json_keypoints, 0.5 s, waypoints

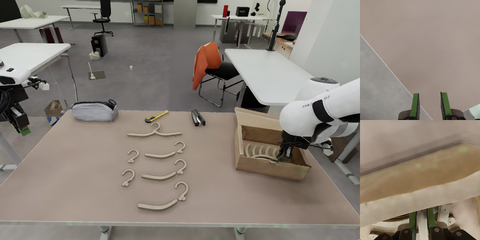R 402 -417 28, 0 0 -100, -89 45 0, 11. L 374 506 182, 0 0 -100, -51 -86 0, 29. Camera -75 4 577, 80 -2 -60, 0 -100 3
{"right": {"points": [402.1, -416.9, 148.3, 416.4, -424.0, 28.3, 388.5, -410.1, 28.2]}, "left": {"points": [374.5, 505.3, 302.4, 361.9, 484.4, 182.4, 386.7, 526.7, 182.5]}}

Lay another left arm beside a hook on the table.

{"right": {"points": [400.3, -409.5, 229.4, 410.1, -413.2, 109.4, 391.6, -405.4, 109.3]}, "left": {"points": [374.6, 505.4, 302.4, 362.0, 484.7, 182.4, 386.7, 526.7, 182.4]}}
